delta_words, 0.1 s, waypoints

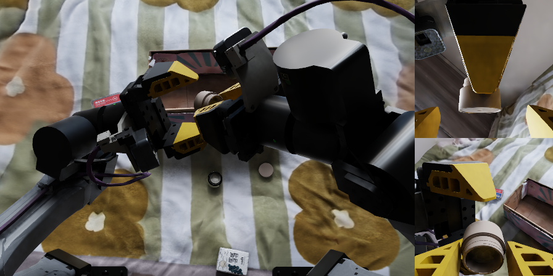R 15 425 216, -66 59 47, 69 22 69, 33. L -5 442 227, 93 -37 4, 32 75 -58, 68. Camera 865, 1 93 38, 100 -1 0

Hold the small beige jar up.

R up 2 away 2 tipaway 1 tipleft 1 close 7 L up 3 near 3 ccw 1 close 1
